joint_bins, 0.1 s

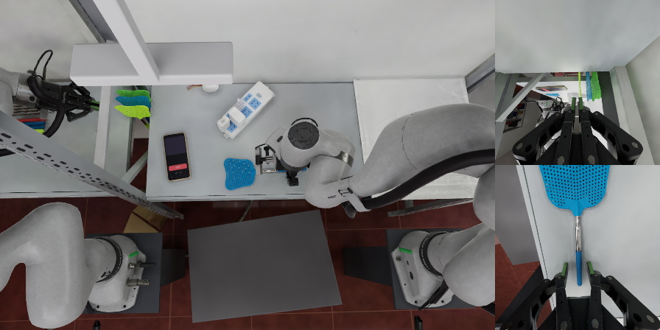R joints 35 19 20 -138 -17 155 -22, 271 -73 299, 0 -2 -100, 100 5 0, 45. L joints -82 -54 108 -132 8 128 -70, 464 527 384, 2 -76 -65, 100 2 1, 10. Camera 19 66 1364, 25 0 -97, -2 -100 0

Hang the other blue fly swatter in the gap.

128 128 128 128 128 128 128 129 128 128 128 128 128 128 128 28
